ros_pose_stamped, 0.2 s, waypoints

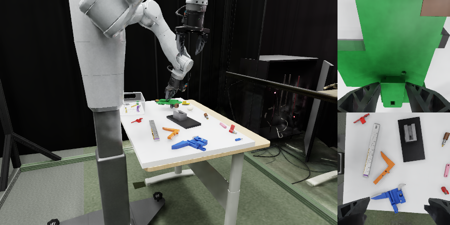R 330 -48 370, -4 19 -98, 100 6 -3, 68. L 383 357 67, -23 34 -91, -80 -60 -2, 28. Camera -75 -883 422, 33 89 -32, 94 -35 0
right_pose: {position: {x: 0.3301, y: -0.0480, z: 0.3704}, orientation: {x: -0.683, y: -0.724, z: -0.054, w: 0.078}}
right_gripper: {position: 0.0678}
left_pose: {position: {x: 0.3831, y: 0.3570, z: 0.0674}, orientation: {x: -0.876, y: 0.435, z: 0.183, w: 0.102}}
left_gripper: {position: 0.0278}

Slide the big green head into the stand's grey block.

right_pose: {position: {x: 0.3165, y: -0.0513, z: 0.3155}, orientation: {x: -0.647, y: -0.731, z: -0.098, w: 0.194}}
right_gripper: {position: 0.0492}
left_pose: {position: {x: 0.3788, y: 0.3431, z: 0.1179}, orientation: {x: -0.882, y: 0.440, z: 0.150, w: 0.080}}
left_gripper: {position: 0.0000}
